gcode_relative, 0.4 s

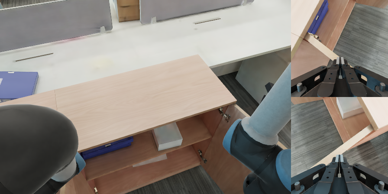R 309 -494 429, 16 34 -93, 91 -41 1, 1. L 311 452 430, 16 -34 -93, -91 -41 0, 1. Camera -65 233 1263, 61 -22 -76, -35 -94 0

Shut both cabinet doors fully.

T1 G91 G1 X-4.0 Y-16.4 Z-5.3 A0.0 B0.0 C0.0 S0.0
T2 G91 G1 X-5.5 Y24.5 Z-1.9 A0.0 B0.0 C0.0 S0.0
